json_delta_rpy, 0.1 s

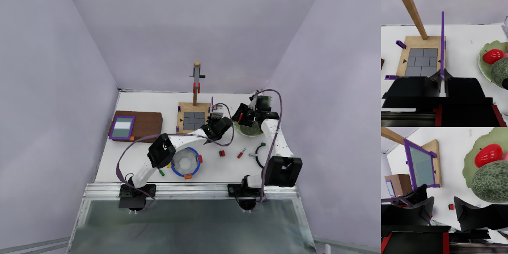R 359 -263 200, 59 32 -74, -10 -88 -46, 60. L 389 -130 150, 92 -4 -38, -4 -100 1, 6. Camera -132 25 973, 50 -2 -87, -1 -100 2

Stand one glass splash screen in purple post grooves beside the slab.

{"left": {"position": {"x": -0.5, "y": -1.1, "z": -5.4}, "rotation": {"roll": -0.1, "pitch": -0.2, "yaw": -0.1}, "grip": 0.00}}
